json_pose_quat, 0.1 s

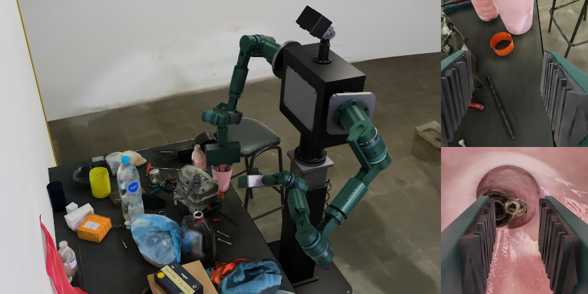R 278 -183 78, -3 -7 -100, -98 17 1, 24. L 263 60 205, 11 -77 -63, -98 2 -20, 39. Camera 866 1413 1391, -28 -78 -56, -94 34 0
{"right": {"position": [0.278, -0.183, 0.078], "rotation": [0.033, 0.642, -0.766, 0.020], "gripper": 0.024}, "left": {"position": [0.263, 0.060, 0.205], "rotation": [0.237, 0.601, -0.673, 0.360], "gripper": 0.039}}

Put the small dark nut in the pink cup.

{"right": {"position": [0.279, -0.183, 0.110], "rotation": [0.031, 0.642, -0.766, 0.017], "gripper": 0.022}, "left": {"position": [0.264, 0.060, 0.205], "gripper": 0.040}}
